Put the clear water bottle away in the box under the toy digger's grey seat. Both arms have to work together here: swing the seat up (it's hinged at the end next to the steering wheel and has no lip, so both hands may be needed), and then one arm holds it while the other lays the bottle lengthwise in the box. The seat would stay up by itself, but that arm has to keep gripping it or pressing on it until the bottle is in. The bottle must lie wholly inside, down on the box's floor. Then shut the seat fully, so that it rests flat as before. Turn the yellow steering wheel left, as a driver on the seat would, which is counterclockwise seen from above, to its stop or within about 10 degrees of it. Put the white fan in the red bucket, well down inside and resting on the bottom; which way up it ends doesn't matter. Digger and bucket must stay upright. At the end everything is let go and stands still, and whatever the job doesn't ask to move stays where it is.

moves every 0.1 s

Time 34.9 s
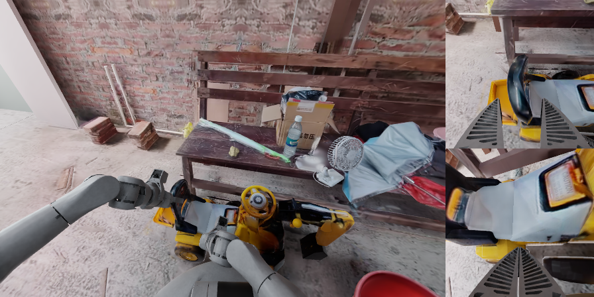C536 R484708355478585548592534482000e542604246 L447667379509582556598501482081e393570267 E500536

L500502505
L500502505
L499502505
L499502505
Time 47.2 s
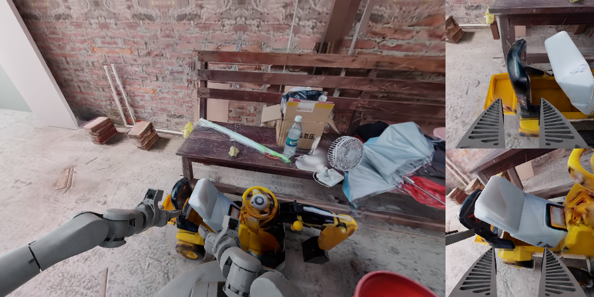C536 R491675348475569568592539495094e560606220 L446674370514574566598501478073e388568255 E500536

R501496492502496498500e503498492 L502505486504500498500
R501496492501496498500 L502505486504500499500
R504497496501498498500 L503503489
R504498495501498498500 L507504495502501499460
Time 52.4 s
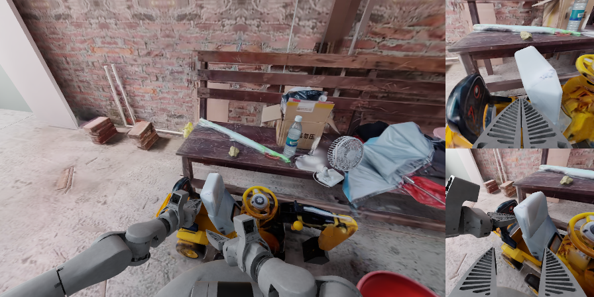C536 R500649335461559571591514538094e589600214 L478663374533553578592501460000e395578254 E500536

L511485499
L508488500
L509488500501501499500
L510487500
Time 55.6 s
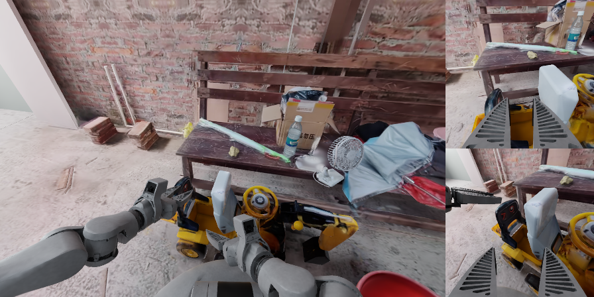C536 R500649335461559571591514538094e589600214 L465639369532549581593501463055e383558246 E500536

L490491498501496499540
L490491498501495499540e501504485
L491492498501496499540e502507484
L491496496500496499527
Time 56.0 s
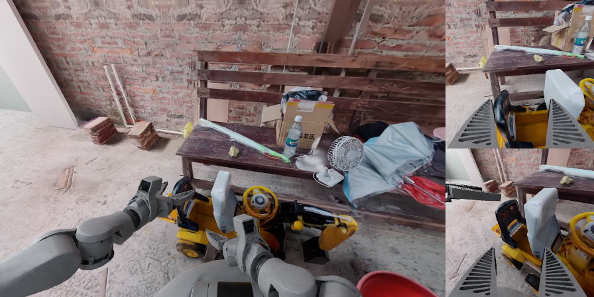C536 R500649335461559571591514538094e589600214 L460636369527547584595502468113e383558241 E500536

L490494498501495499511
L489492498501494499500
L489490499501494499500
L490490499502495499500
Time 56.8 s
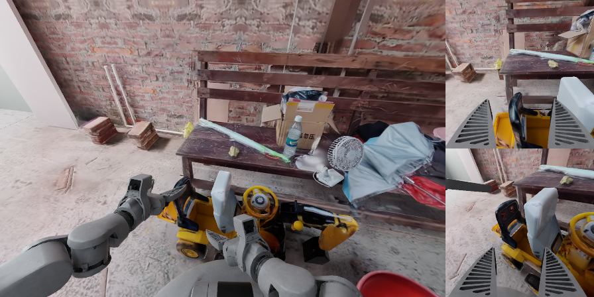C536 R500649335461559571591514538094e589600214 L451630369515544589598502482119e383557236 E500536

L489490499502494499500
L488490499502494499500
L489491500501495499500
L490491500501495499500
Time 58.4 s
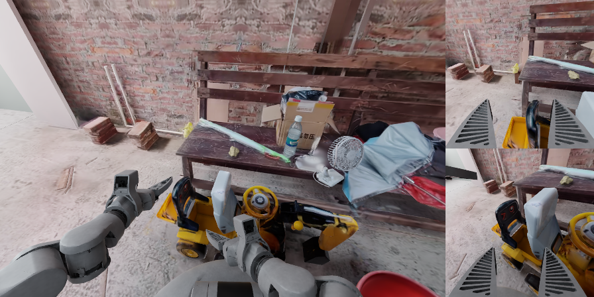C536 R500649335461559571591514538094e589600214 L439622369499540592600501501119e384560230 E500536

L496494500
L496494500501498499500
L497495500501497499500
L497495500
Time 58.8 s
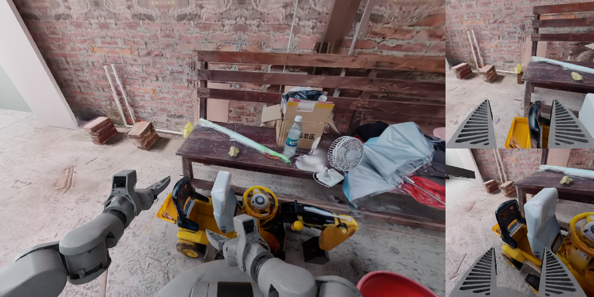C536 R500649335461559571591514538094e589600214 L437621369496539592600501503119e384560229 E500536

L497493502501498499500
L497494501
L497495500501498499500
L497496500e503506495
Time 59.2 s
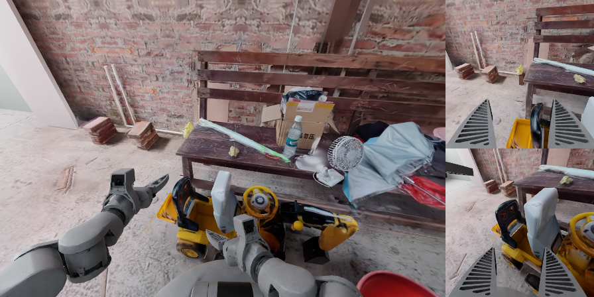C536 R500649335461559571591514538094e589600214 L436620369494539592600500506119e385561229 E500536

L499497500e503506496
L501497501
L501496502
L501496501
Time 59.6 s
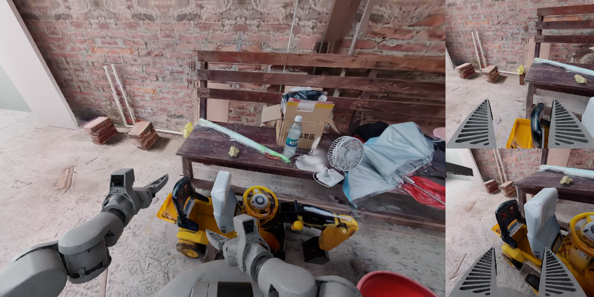C536 R500649335461559571591514538094e589600214 L435620369494538592600500506119e385562228 E500536

L501497501
L501497501
L501497501
L501497501
L501497501
L501497501
L501498501
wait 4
B501501494
B501501489
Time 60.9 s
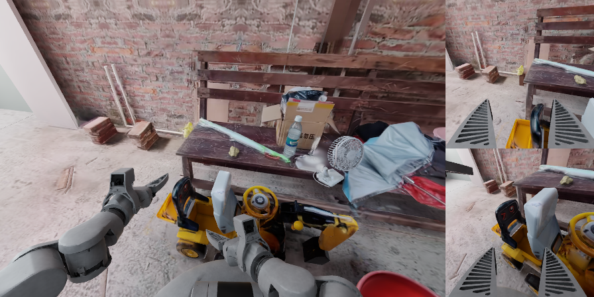C536 R500649335461559571591514538094e589600213 L436620370494538592600500506119e385562228 E500536

B501502484
B501502482
B501502480
B500502480
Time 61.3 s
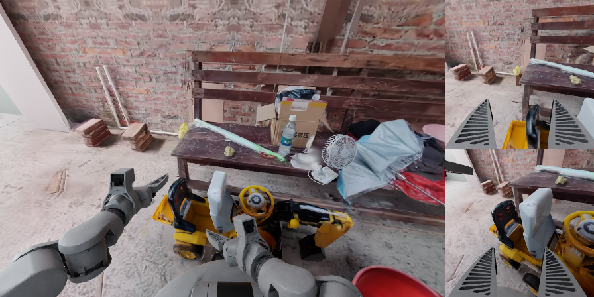C536 R500646334461559571591514539094e591597213 L436616367494538592600500507119e386559226 E500536

B500503480
B500503480
B500503480
B499503481
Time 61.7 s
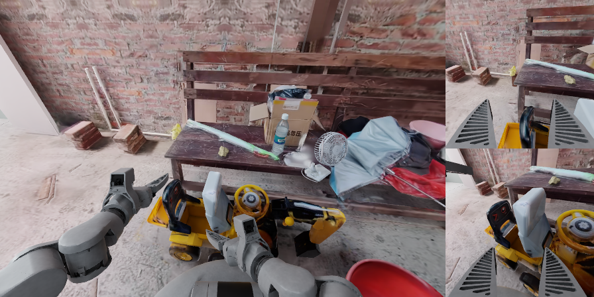C536 R500646334461559570591514539094e591597213 L436616367494538592600500507119e386559226 E500536

B499503481
B499503481
B499503481
B498503480
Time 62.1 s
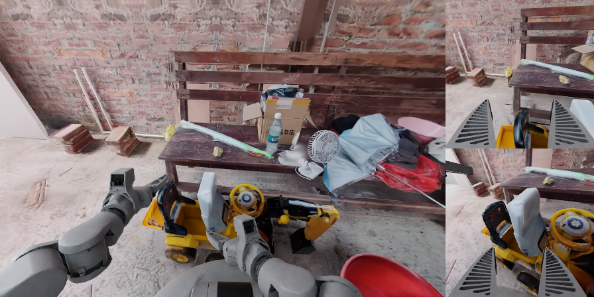C536 R500646334461559570591514539094e591597213 L436616367494538592600500507119e386559226 E500536

B498503480
B498503480
B498503480
B498503480
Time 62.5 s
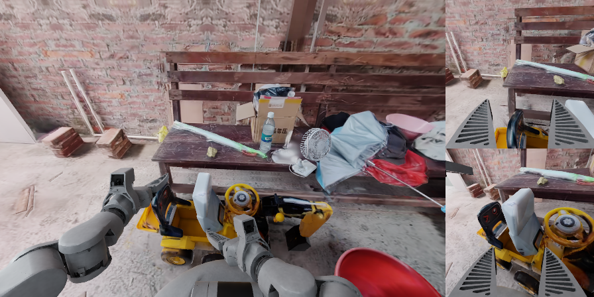C536 R500646334461559570591514539094e591597213 L436616367494538592600500507119e386559226 E500536

B498503481
B497503481
B497503481
B497502480
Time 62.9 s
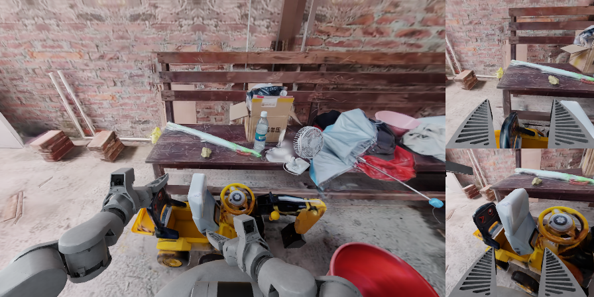C536 R500646334461559570591514539094e591597213 L436616367494538592600500507119e386559226 E500536

B497502480
B498503480
B498503480
B498503481
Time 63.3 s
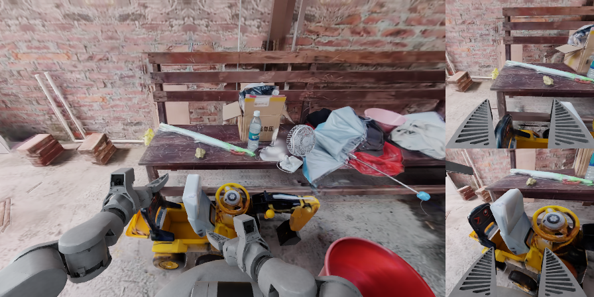C536 R500646334461559570591514539094e591597213 L436616368494538592600500507119e386559226 E500536

B497503481
B497503481
B497503480
B497503480
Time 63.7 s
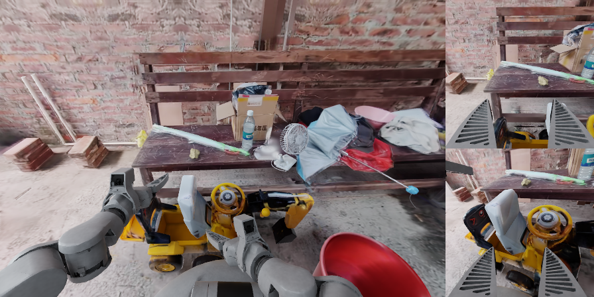C536 R500646334461559571591514539094e591597213 L436616367494538592600500507119e386559226 E500536

B497503480
B497502480
B498502480
B498502480
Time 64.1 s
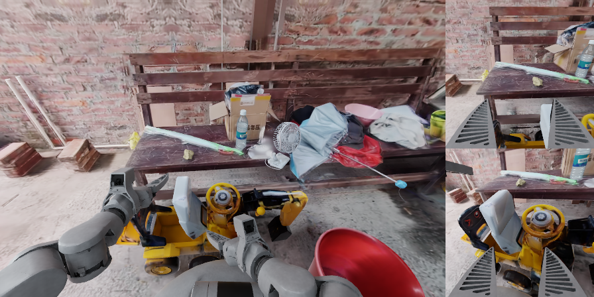C536 R500646334461559570591514539094e591597213 L436616368494538592600500507119e386559226 E500536

B498503481
B497503481
B497503481
B497503481
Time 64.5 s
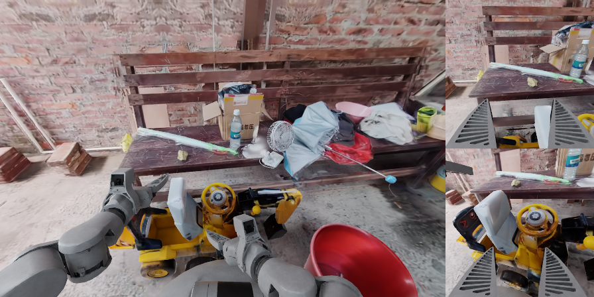C536 R500646334461559570591514539094e591597213 L436616367494538592600500507119e386559226 E500536

B497503480
B497502480
B497502480
B497502480
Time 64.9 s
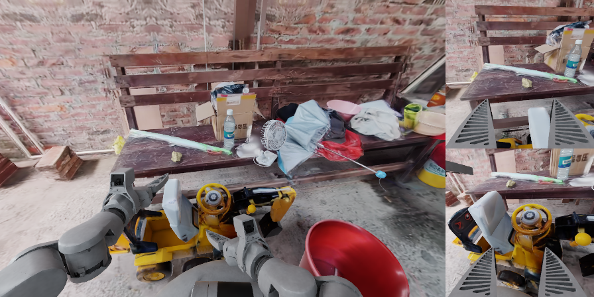C536 R500646334461559570591514539094e591597213 L436616367494538592600500507119e386559226 E500536

B497502481
B497503481
B497503481
B497503480
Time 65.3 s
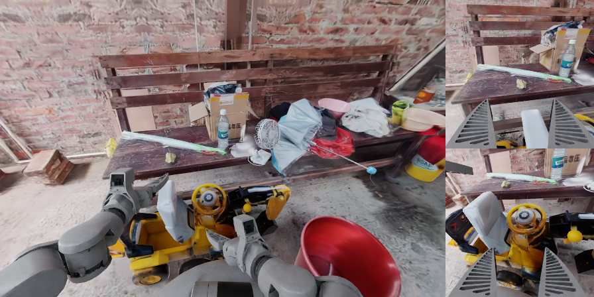C536 R500646334461559570591514539094e591597213 L436616367494538592600500507119e386559226 E500536

B497502480
B498502480
B498502480
B497502480
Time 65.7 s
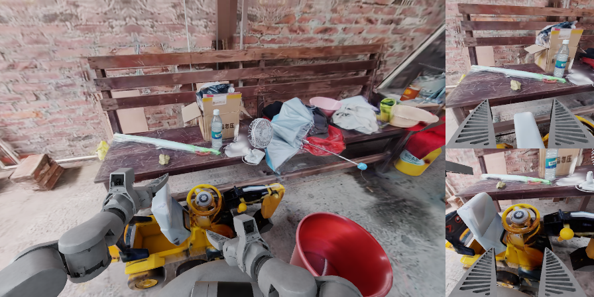C537 R499649334461559571591514539094e588600213 L434620368494538592600500506119e384562227 E500536

B497502481
B497503481
B497503481
B497503480
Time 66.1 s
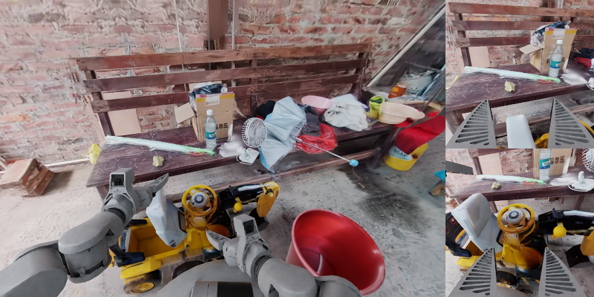C537 R499649334461559571591514539094e588600213 L434620368494538592600500506119e384562227 E500536

B497502480
B497502480
B497502480
B497502480
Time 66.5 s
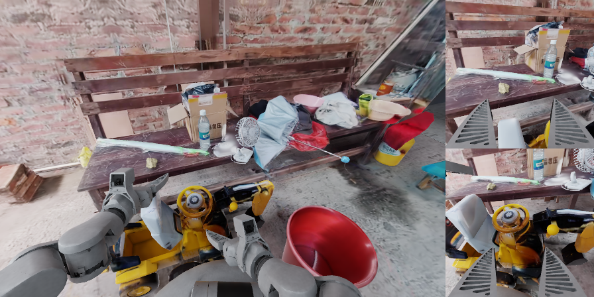C537 R499649334461559571591514539094e588600213 L434620368494538592600500506119e384562227 E500536

B497502481
B497502481
B497502481
B497502480
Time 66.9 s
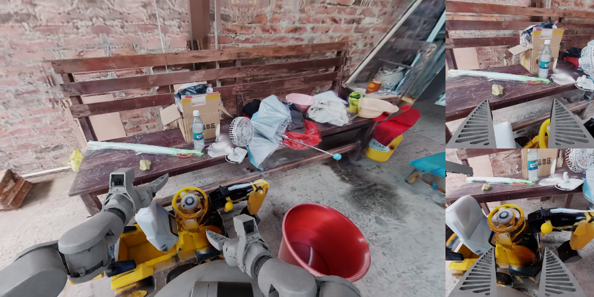C537 R499649334461559571591514539094e588600213 L434620368494538592600500506119e384562227 E500536

B497502480
B497502480
B497502481
B497502481
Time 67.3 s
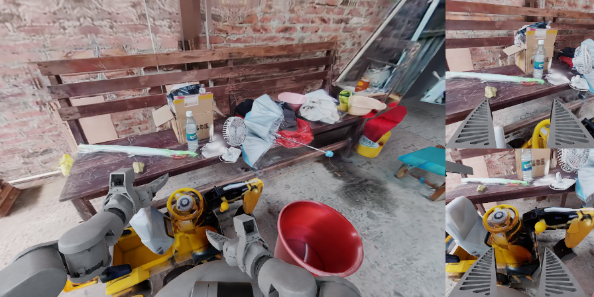C537 R499649334461559571591514539094e588600213 L434620368494538592600500506119e384562227 E500536

B497502480
B497502480
B497502480
B497502480
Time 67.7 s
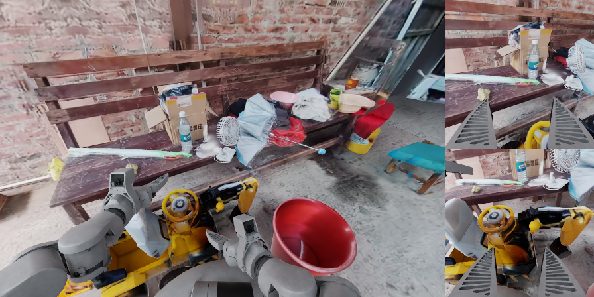C537 R499649334461559571591514539094e588600213 L434620368494538592600500506119e384562227 E500536

B497502481
B497502481
B497501481
B497501480
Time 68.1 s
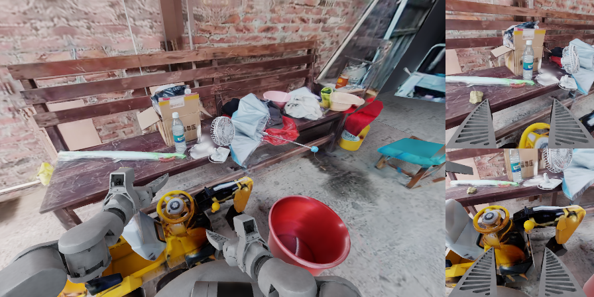C537 R499649334461559571591514539094e588600213 L434620368494538592600500506119e384562227 E500536

B497502480
B497502480
B497502480
B497502481
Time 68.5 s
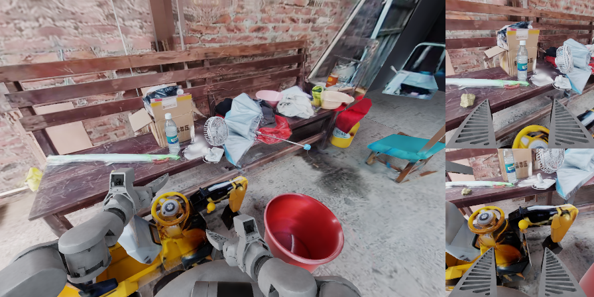C537 R499649334461559571591514539094e588600213 L434620368494538592600500506119e384562227 E500536

B497502481
B497501481
B497501480
B497501480
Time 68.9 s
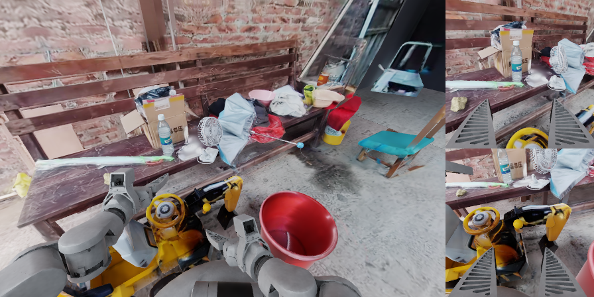C537 R499649334461559571591514539094e588600213 L434620368494538592600500506119e384562227 E500536

B497502480
B497502480
B497502481
B497502481
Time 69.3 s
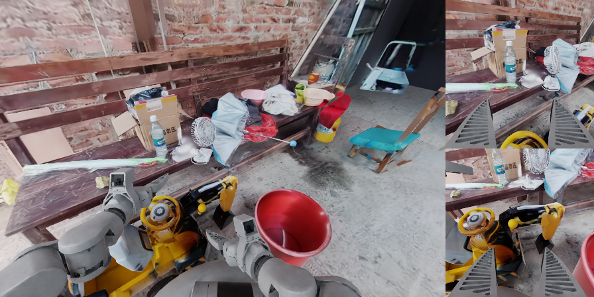C537 R499649334461559571591514539094e588600213 L434620368494538592600500507119e384562226 E500536

B497501481
B497501486
B498501492
hold
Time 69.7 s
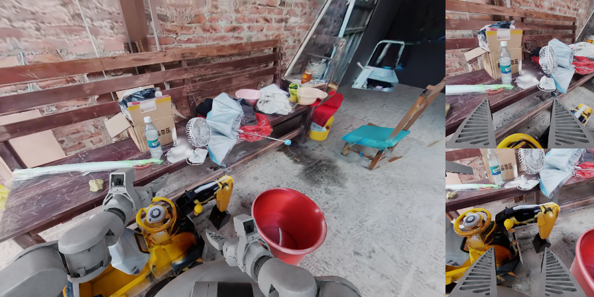C537 R498649334461559570591514539094e589600213 L434620368494538592600500507119e384562226 E500536

hold
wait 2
L500501502e500501502
L501506511499502500500e501504506
L502511523499504499500e502508513
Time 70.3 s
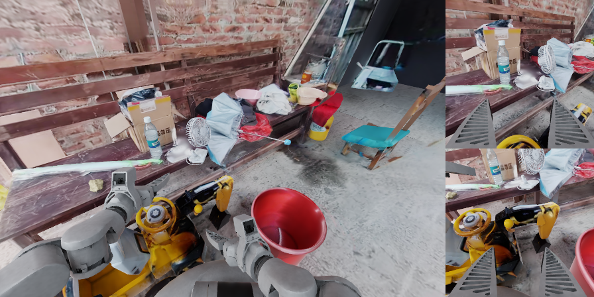C536 R498649334461559570591514539094e589600213 L435622371496539592600499505119e385564228 E500536

L503516533498506497500e502511520
L503515542498508496500e503511526
L504512549498509495500e503511532
L505507553498509493500e504510538
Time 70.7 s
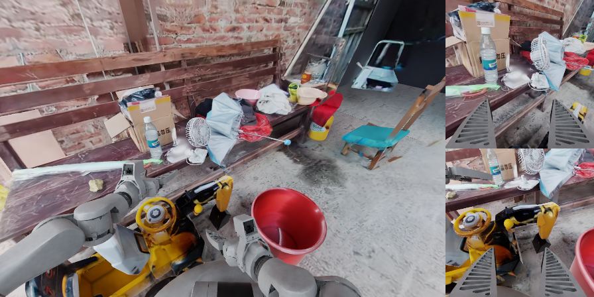C536 R498649334461559570591514539094e589600213 L439630386511543590599492492119e386568239 E500536

L506497556498510491500e504507542
L507487556499510490500e505502544
L508478554499509489500e505498545
L509469550500509489500e505494543
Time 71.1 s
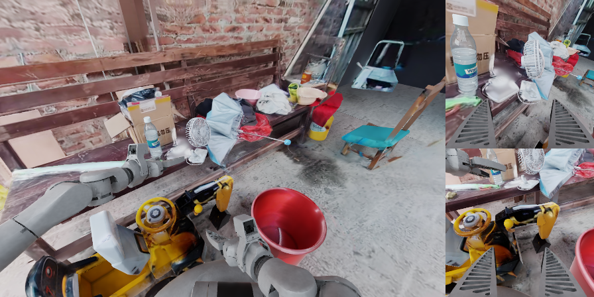C536 R498649334461559570591514539094e589600213 L444627406531543585595477477119e388569256 E500536

L508461544501509489500e504490540
L507459537501508489500e504488535
L506460530502506490500e503488529
L505466521502505492500e503490521
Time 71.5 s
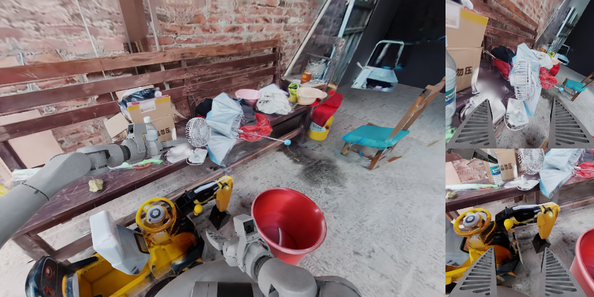C536 R498649334461559570591514539094e589600213 L448613419547536581587464466119e390565268 E500536

L501478512501503496500e502493512
L500490505e501497505
L501498501
hold
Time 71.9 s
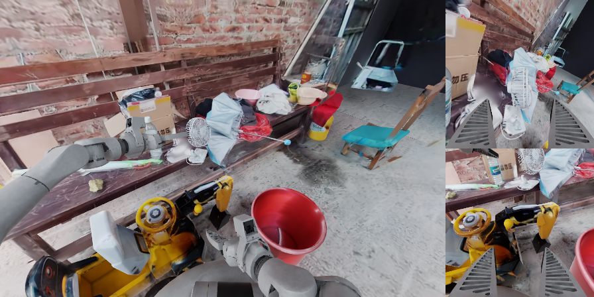C536 R498649334461559570591514539094e589600213 L448609421549535580586462465119e390564271 E500536

hold
hold
hold
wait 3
L503502504500500500487
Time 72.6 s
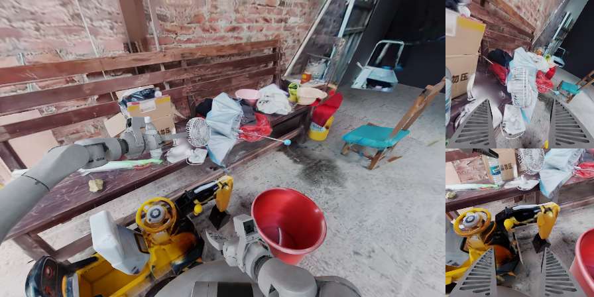C536 R498649334461559570591514539094e589600213 L449610421549535580585462465115e391564272 E500536

L507504509500500499487
L507504512500500500494
L507502513
L507502513
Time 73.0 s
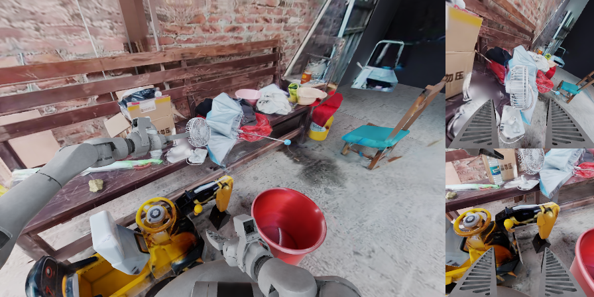C536 R498649334461559570591514539094e589600213 L452612425549535580585461465105e394565276 E500536

L507503512
L507502512
L506501513
L506501514
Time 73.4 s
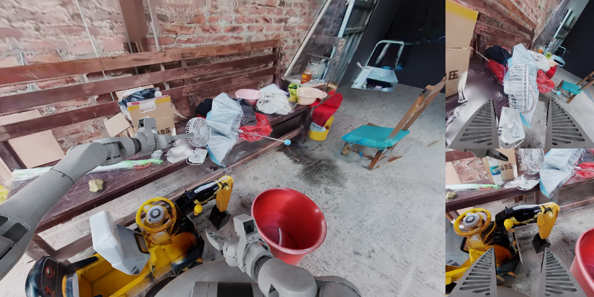C536 R498649334461559570591514539094e589600213 L455615429549536579585461465105e397566280 E500536

L506501514
L506501514
L506501514
L505500511
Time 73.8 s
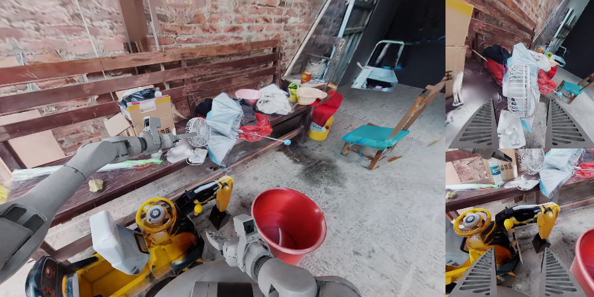C536 R498649334461559570591514539094e589600213 L458617434549536579585461465105e400567285 E500536

L505500511
L506502512
L506501513
L505500512
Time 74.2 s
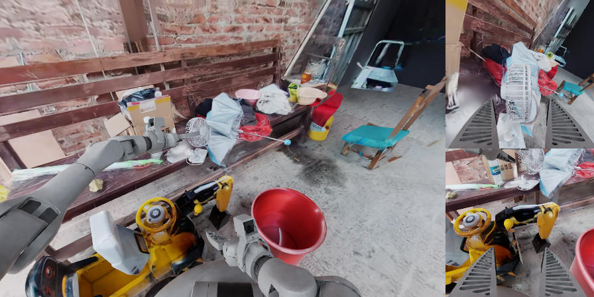C536 R498649334461559570591514539094e589600213 L461619438549536579585461465105e404567289 E500536

L504500511
L504500510
L503499508
L503499507
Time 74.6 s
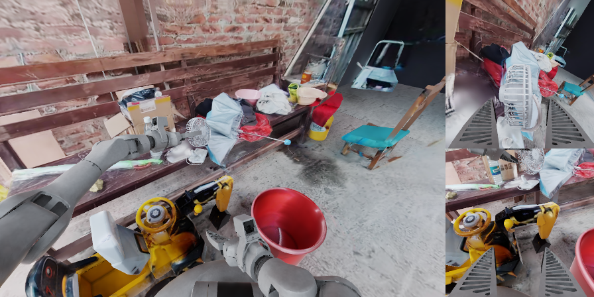C536 R498649334461559570591514539094e589600213 L463619441549535580585461465105e407566293 E500536

L502500507
L502500506
L502500506
L502500506
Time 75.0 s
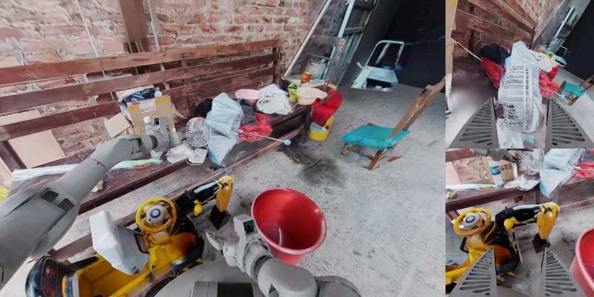C536 R498649334461559570591514539094e589600213 L464620443549535580585461465105e409566295 E500536

L501499506
L501499505
L501500505
L502500505
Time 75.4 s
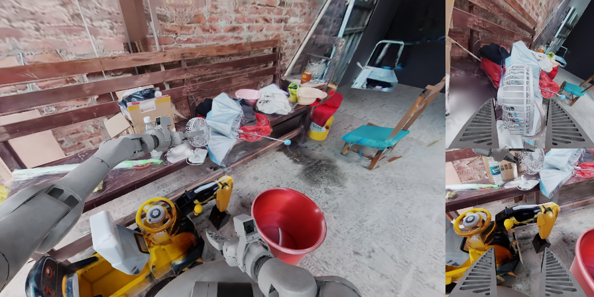C536 R498649334461559570591514539094e589600213 L465621445549535580585461465105e410565297 E500536

L502499505
L501499504
L501500504
L501500505
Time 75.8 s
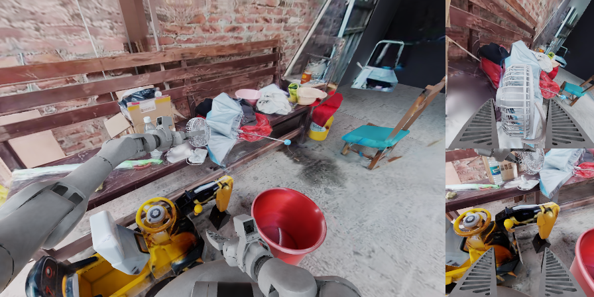C536 R498649334461559570591514539094e589600213 L466621446549535580585461465105e412565298 E500536

L501500505
L501499505
L500500503
hold
